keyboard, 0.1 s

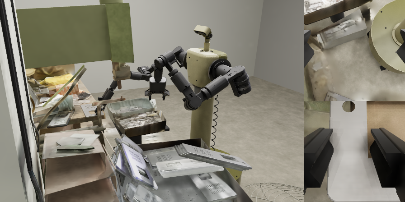R -418 781 1883, -54 81 -22, -39 0 92, 35. L 31 566 1590, -2 80 60, 100 1 2, 72. Camera 802, 0 34 94, 100 0 0

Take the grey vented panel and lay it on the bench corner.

R> z39 L> x1
